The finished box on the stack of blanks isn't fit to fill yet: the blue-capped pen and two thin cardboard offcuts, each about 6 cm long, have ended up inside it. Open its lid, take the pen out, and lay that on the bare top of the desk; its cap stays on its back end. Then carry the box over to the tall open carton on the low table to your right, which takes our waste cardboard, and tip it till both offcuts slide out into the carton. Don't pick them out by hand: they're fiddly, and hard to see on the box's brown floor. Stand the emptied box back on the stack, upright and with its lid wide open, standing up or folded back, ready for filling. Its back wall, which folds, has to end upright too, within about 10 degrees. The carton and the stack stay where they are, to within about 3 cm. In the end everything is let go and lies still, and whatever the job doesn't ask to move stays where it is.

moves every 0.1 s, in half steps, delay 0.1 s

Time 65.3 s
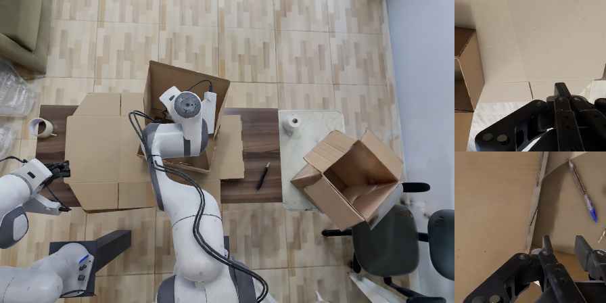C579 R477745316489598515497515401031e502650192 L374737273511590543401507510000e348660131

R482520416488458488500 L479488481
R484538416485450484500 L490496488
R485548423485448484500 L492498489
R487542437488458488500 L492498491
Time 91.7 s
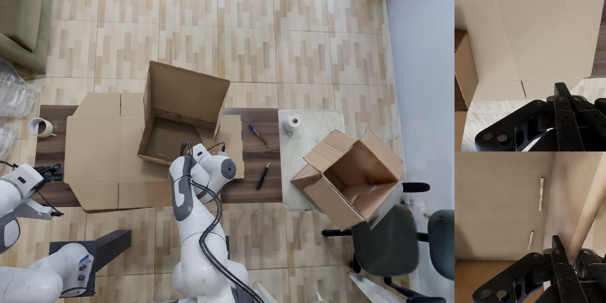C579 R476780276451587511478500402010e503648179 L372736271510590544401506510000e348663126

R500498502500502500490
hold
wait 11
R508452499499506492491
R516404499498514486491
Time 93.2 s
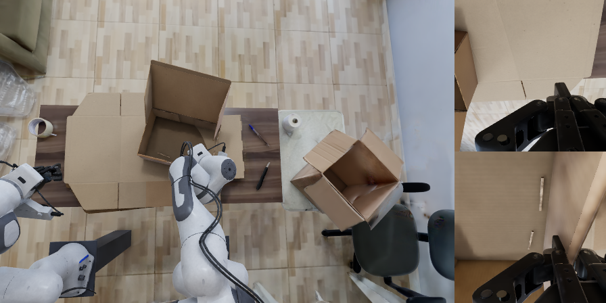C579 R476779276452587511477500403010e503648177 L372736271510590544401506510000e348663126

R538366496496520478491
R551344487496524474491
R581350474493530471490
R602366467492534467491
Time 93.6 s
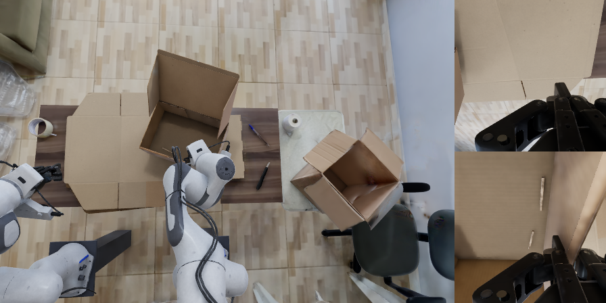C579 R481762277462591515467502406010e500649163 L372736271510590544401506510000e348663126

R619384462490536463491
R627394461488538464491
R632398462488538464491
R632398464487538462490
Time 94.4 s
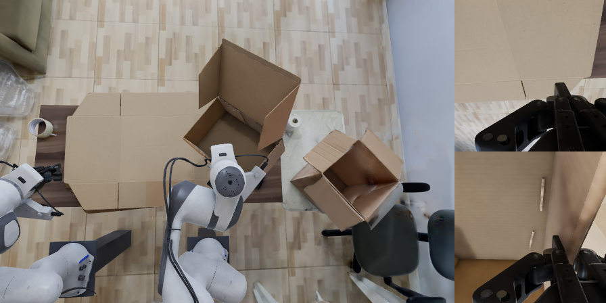C579 R516730268504599516436515424010e485659141 L372736271510590544401506510000e348663126

R637400469484538462491
R639402469482538463491
R627416473480534467491
R614428479481530473491
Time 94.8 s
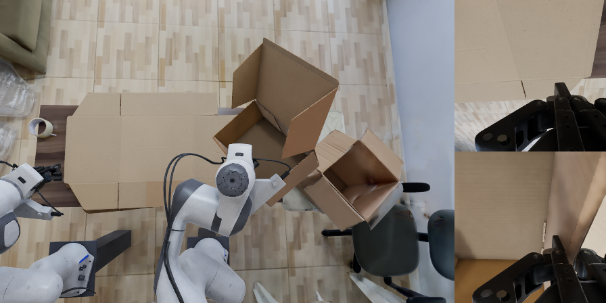C579 R535715263525596509427525437010e479660144 L372736271510590544401506510000e348663126

R603440483482526475491
R582456490483520483491
R582458490483520483491
R587456487481520481491
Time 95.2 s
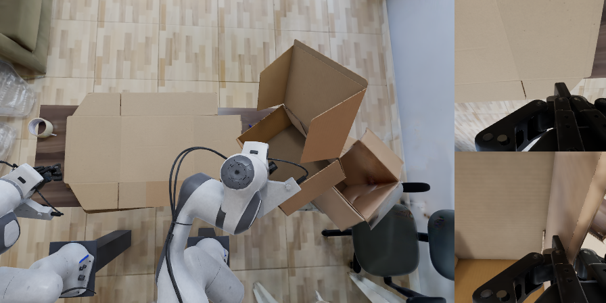C579 R548707259537593501423532445010e477658149 L372736271510590544401506510000e348663126

R597452486480522479491
R582460490483518483491
R585460490481518483491
R591460487481520481491
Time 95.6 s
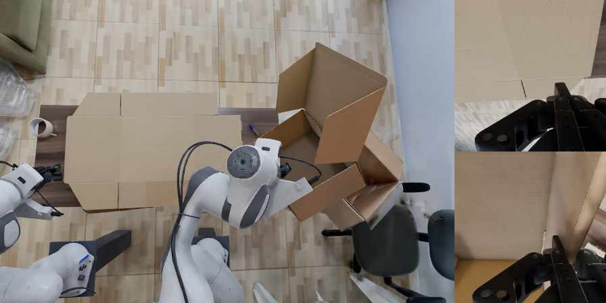C579 R560701257547588492422537450010e477656155 L372736271510590544401506510000e348663126

R601456483478522479491
R585464488481520485491
R587466489481520485491
R593466488479520483491
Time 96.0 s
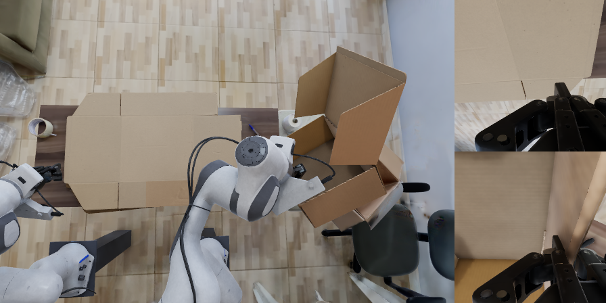C579 R570697254554583483422541453010e479654160 L372736271510590544401506510000e348663126

R605462485476520480491
R589470489479518483491
R591472489479518483491
R597472486477520484491
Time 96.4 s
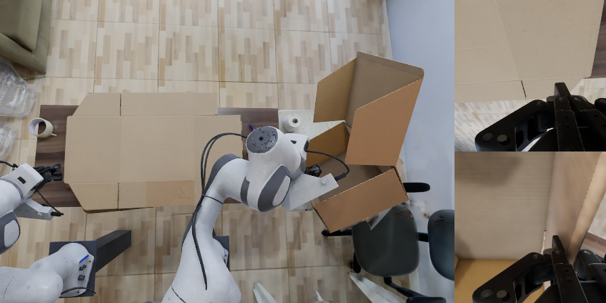C579 R583693251560575471423545456010e483652167 L372736271510590544401506510000e348663126

R607470482476520480491
R591476487479518485491
R593478488479518485491
R597476488477518484491
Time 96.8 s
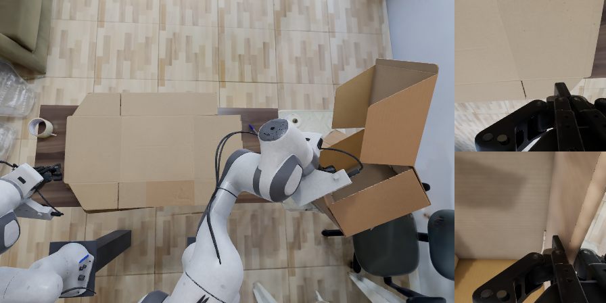C579 R593690249564567462424548457010e487650173 L372736271510590544401506510000e348663126

R607474484474520480491
R591480489479518485491
R593484488479518485491
R599480487477518484491
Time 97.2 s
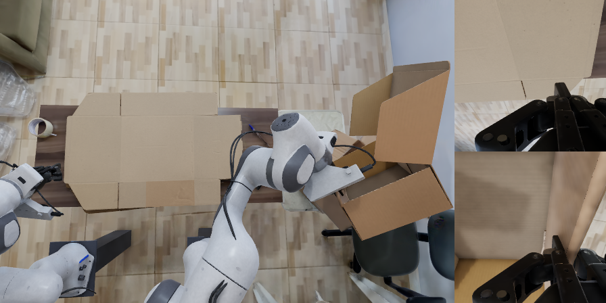C579 R605687246567556450425551457010e495649179 L372736271510590544401506510000e348663126

R609478484474520480491
R591484489479518485491
R595486488479518485491
R599484487479518483491
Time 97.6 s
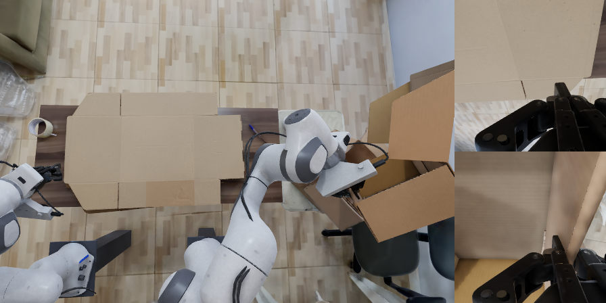C579 R617685243567544441427553456010e503648185 L372736271510590544401506510000e348663126

R609480484476520480491
R589486489481518485491
R591492497475518482491
R594492503468518477491
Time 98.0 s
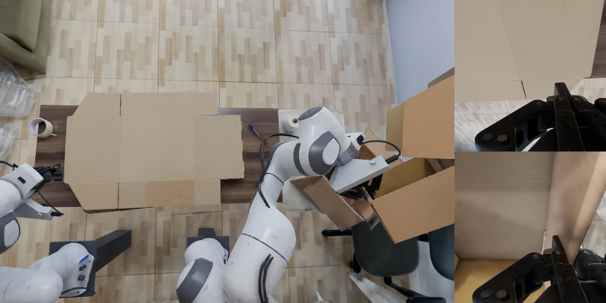C579 R627682241567533434429555456010e512649190 L372736271510590544401506510000e348663126

R576502520459514472491
R557516537455512473491
R530526556451508474491
R509528567449504472491
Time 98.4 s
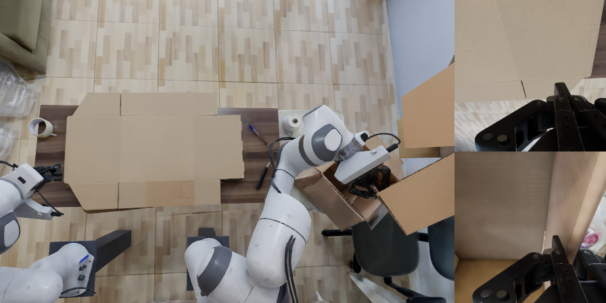C579 R636682243567507426434553446010e524653197 L372736271510590544401506510000e348663126

R505520554464504480491
R502518548466504481491
R502512538468504481491
R504508536468504481491
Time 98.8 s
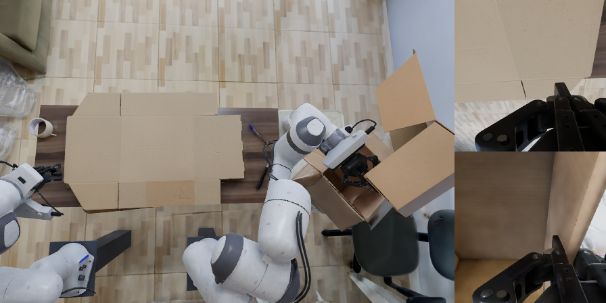C579 R635685250568490427439548437010e530657204 L372736271510590544401506510000e348663126

R507510527475504486491
R506512523478504488491
R503508520478504488491
R503506520478504488491
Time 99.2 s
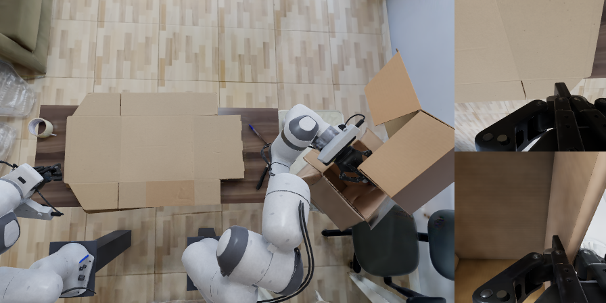C579 R634687255567478429442545432010e534660208 L372736271510590544401506510000e348663126

R501506520476504488491
R501508520476504488491
R499508520476504488491
R499508518478504489491
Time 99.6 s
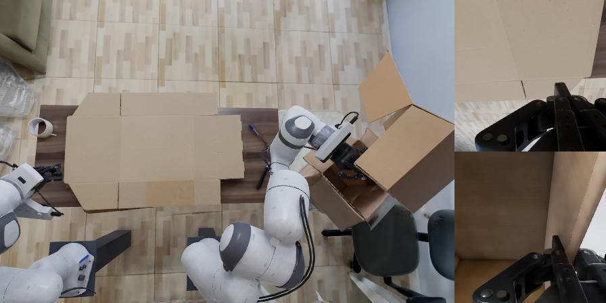C579 R634688257566470431444542428010e535661210 L372736271510590544401506510000e348663126

R500506514483504493491
R502502510487504494491
R503500506489504494491
R503498504489504494491
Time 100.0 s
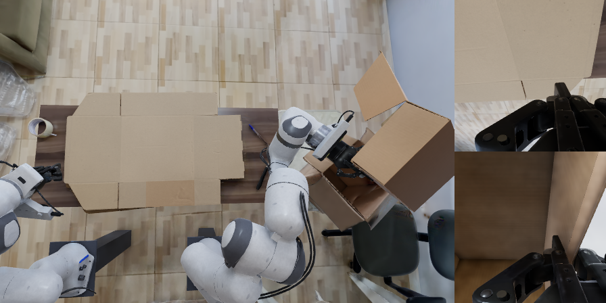C579 R634688259566468432445541427010e536663212 L372736271510590544401506510000e348663126

R503498504489504494491
R503498504489504496491
R503502504491504495491
R503504504495504497491
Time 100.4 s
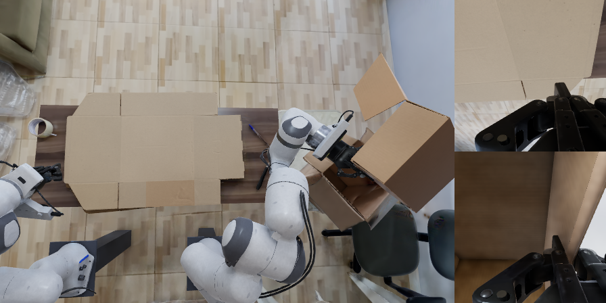C579 R634688259565464433445539426010e537663212 L372736271510590544401506510000e348663126

hold
hold
R502496502
R502496502
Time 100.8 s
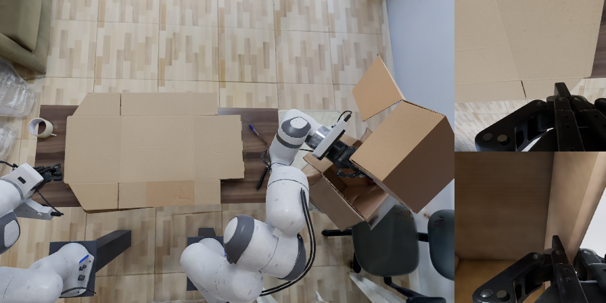C579 R634689259564462433445538426010e538664213 L372736271510590544401506510000e348663126

hold
hold
hold
R500504498
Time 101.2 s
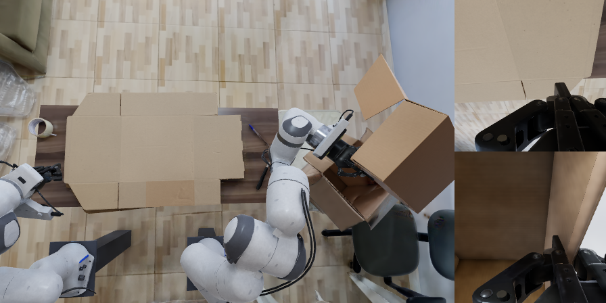C579 R634688259563462432445539426010e538664214 L372736271510590544401506510000e348663126

hold
hold
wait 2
R478492500505496515491
R456484501511492531491
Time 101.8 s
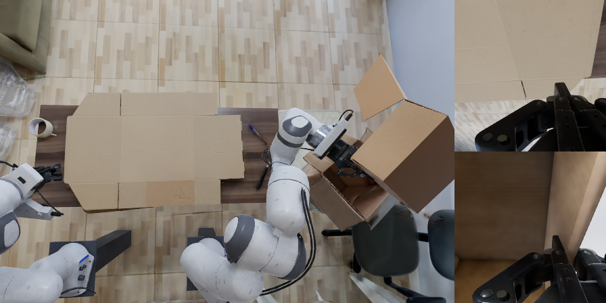C579 R634688259563463432444539427010e536663213 L372736271510590544401506510000e348663126

R432474507517486544491
R418464510520480549491
R408462509518478550491
R404470508518478548491
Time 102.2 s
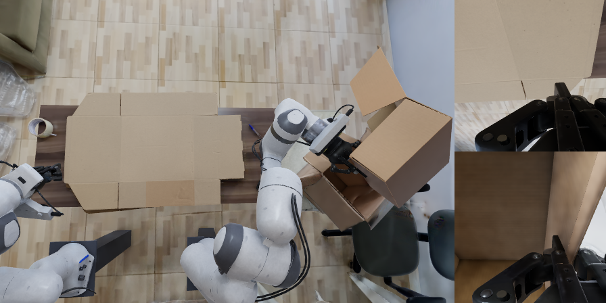C579 R626686262571482431439534428010e530659209 L372736271510590544401506510000e348663126

R427484502512482535491
R430494506511482531491
R429502510512482533491
R433506511509484531491
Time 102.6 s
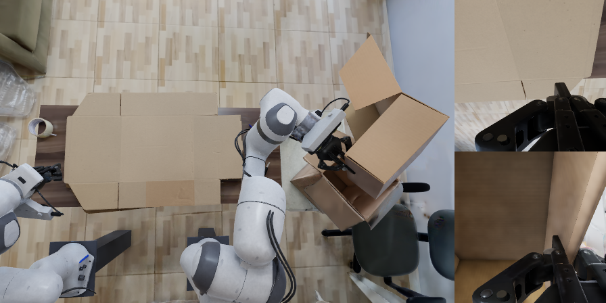C579 R613682264577503436437527427010e519653201 L372736271510590544401506510000e348663126

R423500515511484531491
R416496518513484532491
R424496519513484530491
R420496521515484532491
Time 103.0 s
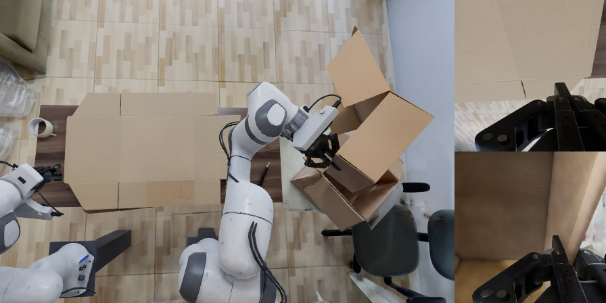C579 R599683267578521441437520425010e512651196 L372736271510590544401506510000e348663126

R419500524516484534491
R429502522515484532491
R427508522515484532491
R423514523516484534491
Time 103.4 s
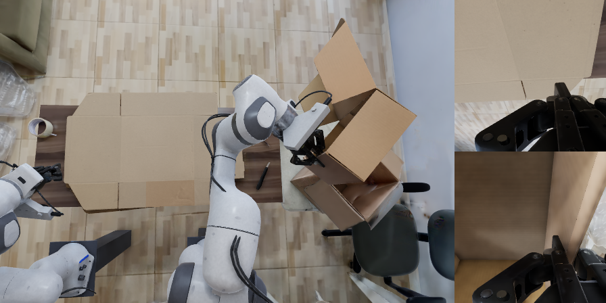C579 R587683269576538447438514423010e506649192 L372736271510590544401506510000e348663126

R431516522515486530491
R426520520517486532491
R422526519518486534491
R428526518517486530491
